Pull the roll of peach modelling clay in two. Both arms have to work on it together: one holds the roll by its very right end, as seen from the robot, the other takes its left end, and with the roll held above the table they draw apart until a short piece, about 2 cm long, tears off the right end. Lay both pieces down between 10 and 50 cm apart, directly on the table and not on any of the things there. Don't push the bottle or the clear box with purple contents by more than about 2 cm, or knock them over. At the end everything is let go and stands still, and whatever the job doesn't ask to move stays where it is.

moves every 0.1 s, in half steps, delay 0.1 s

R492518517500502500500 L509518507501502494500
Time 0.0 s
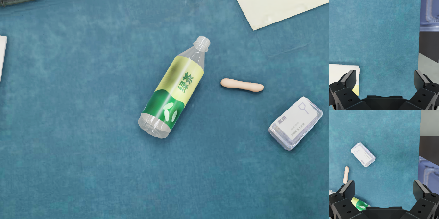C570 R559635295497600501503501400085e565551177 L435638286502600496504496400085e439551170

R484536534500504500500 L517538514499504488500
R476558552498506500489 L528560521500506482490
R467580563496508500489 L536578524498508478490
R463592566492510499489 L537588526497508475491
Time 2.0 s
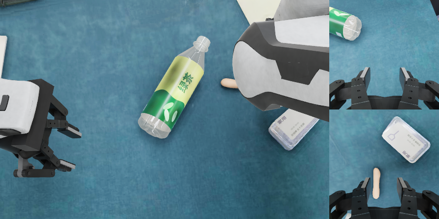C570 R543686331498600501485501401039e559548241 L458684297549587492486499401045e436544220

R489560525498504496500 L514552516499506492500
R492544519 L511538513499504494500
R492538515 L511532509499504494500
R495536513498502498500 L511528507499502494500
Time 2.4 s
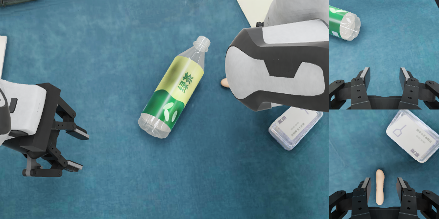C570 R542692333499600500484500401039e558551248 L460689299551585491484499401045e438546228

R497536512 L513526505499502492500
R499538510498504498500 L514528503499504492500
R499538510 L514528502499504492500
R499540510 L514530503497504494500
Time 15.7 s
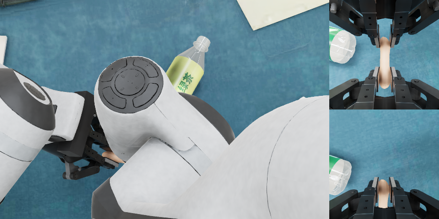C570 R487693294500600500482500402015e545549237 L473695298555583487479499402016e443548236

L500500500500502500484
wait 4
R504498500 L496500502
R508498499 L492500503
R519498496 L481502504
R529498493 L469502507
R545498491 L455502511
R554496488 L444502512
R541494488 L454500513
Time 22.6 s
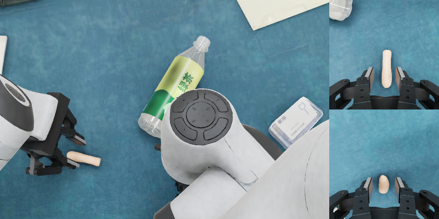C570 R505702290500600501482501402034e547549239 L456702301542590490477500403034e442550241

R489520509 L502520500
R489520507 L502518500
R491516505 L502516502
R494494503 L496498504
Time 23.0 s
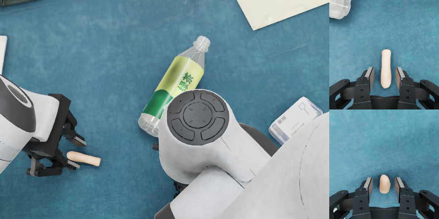C570 R504704290500600500482500402034e547549240 L456702301542590490477500403034e443551241

R496468504 L489482505
R498428502500500500512 L475446509498498500512
R502394500498500498512 L463412510498498500512
R508370497500498498520 L459390512500498498519
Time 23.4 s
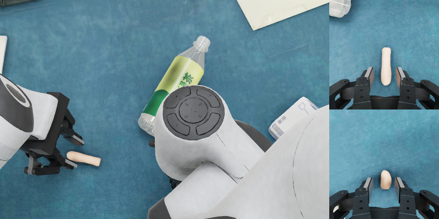C570 R502701291499600499481499402045e548549237 L453700302540591489477499403045e441549238

R514358498502498498509 L461380508500496496508
R519390492502498498508 L474410499500496496508
R521428488 L487446491
R520464484 L496480483
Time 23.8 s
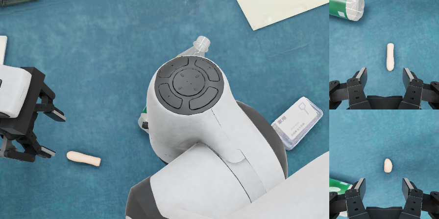C570 R502685293500600501481501402054e551545225 L448685306542591492478502402054e437546228

R518488480 L498500480
R517496478 L498506480494502499500
R516494480 L498504484
R516494480 L498502486
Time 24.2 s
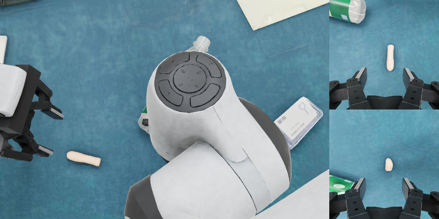C570 R502684293500600501481501402054e552544223 L449684305542590492479502402054e436545226

R514492481 L496502485
R514492481 L496502485
R514492481 L496502485
R514492481 L498502486
R514492481 L498502486
R516492486 L495502489
R515490490 L495502491
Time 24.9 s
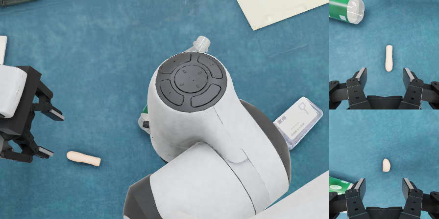C570 R502685291500600499481499402054e552544222 L449684304542590491478501402054e436545226

R513490495 L495502491
R508490497 L495502491
R506492497 L495502491
R506492497 L497500494
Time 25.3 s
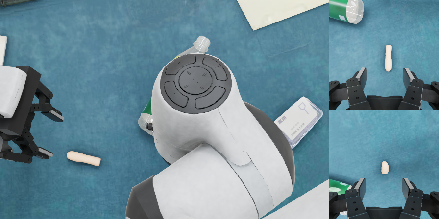C570 R503684291500600499482499402054e553544221 L448684304542590491478500403054e436545226

R506492499 L498500496
R506492499
R504492498
R504492498
R504492498
R504492498
R506492499
R506492499
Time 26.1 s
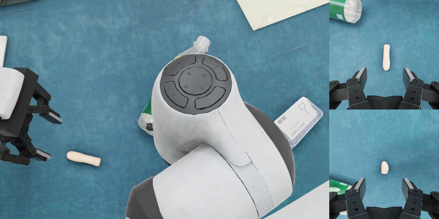C570 R503684291500600499482499402054e553544221 L448685303542590490478500403054e436545226

R504494498
R504496498
hold
hold
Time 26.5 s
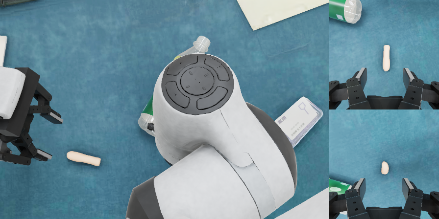C570 R504683291500600500482500402054e553544220 L448685303542590490478499403054e436545226

hold
hold
hold
hold
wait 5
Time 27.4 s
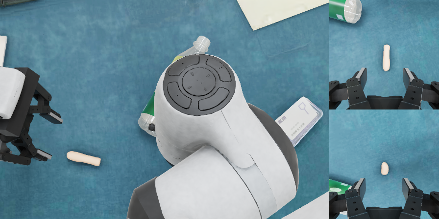C570 R504683291500600500482500402054e553544219 L448685303542590490478499403054e436545226

hold
hold
hold
hold
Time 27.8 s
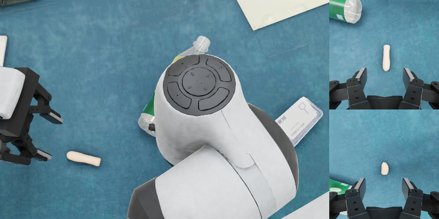C570 R504683291500600500482500402054e553544219 L448685303542590490478499403054e436545226

done
